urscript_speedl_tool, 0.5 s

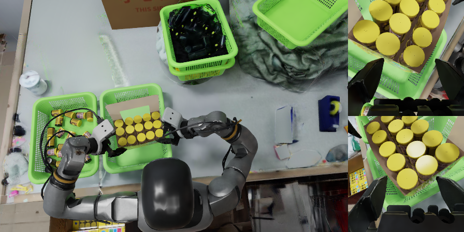R -52 816 259, -75 65 11, 30 19 93, 71. L -202 810 219, 55 77 31, 62 -14 -77, 70. Camera 1009, -1 93 36, 100 1 0

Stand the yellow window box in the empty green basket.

speedl(in_tool([0.000, 0.001, 0.001, 0.00, 0.00, 0.00]), a=5) # right
rq_move(36) # right
speedl(in_tool([-0.001, -0.001, 0.000, 0.00, 0.00, 0.00]), a=5) # left
rq_move(37) # left
